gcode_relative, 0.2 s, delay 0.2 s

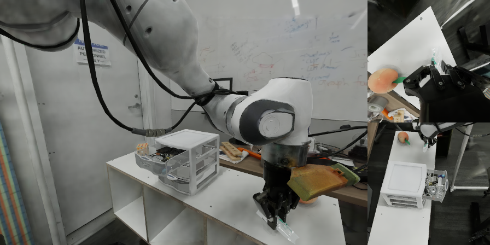R 624 -340 25, 1 0 -100, -84 54 -1, 27. Camera 213 -385 361, 76 61 -20, 62 -78 -4

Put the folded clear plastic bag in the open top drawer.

G91 G1 X-4.8 Y36.9 Z44.3 A-0.9 B-2.3 C4.6 S0.3
